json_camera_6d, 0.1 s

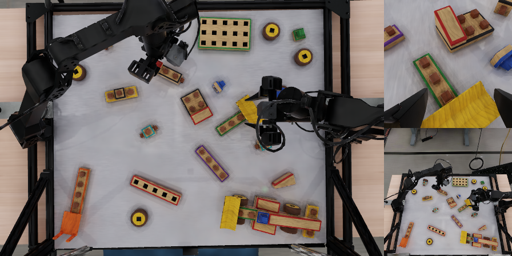R 161 -45 774, -68 -2 73, 0 -100 -2, 61. L -92 -184 774, -2 23 97, 49 -84 21, 52. Camera 858, 0 0 -100
{"right": {"position": [0.161, -0.045, 0.774], "rotation": [-0.735, 0.012, -0.678, 0.004, -1.000, -0.023], "gripper": 0.061}, "left": {"position": [-0.092, -0.184, 0.774], "rotation": [-0.870, -0.482, 0.099, 0.492, -0.844, 0.212], "gripper": 0.052}}

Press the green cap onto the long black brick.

{"right": {"position": [0.161, -0.045, 0.774], "rotation": [-0.735, 0.012, -0.678, 0.005, -1.000, -0.022], "gripper": 0.062}, "left": {"position": [-0.083, -0.187, 0.780], "rotation": [-0.870, -0.483, 0.097, 0.492, -0.844, 0.215], "gripper": 0.051}}
